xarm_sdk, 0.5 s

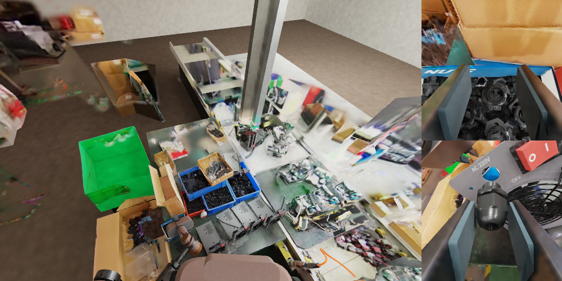R 240 17 150, 60 68 -41, 41 -71 -57, 23. L 453 294 85, 61 35 -71, 50 -86 0, 33. Camera -60 61 1315, 70 3 -71, 5 -100 0
right.set_servo_cartesian([239.7, 17.5, 149.7, -125.9, -45.0, -14.2])
right.set_gripper_position(254)
left.set_servo_cartesian([453.1, 294.1, 84.7, 179.6, -44.9, 30.5])
left.set_gripper_position(365)

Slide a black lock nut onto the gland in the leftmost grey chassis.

right.set_servo_cartesian([240.9, 15.3, 147.4, -125.3, -44.7, -14.7])
right.set_gripper_position(128)
left.set_servo_cartesian([459.0, 291.0, 50.6, 179.7, -44.9, 30.0])
left.set_gripper_position(359)
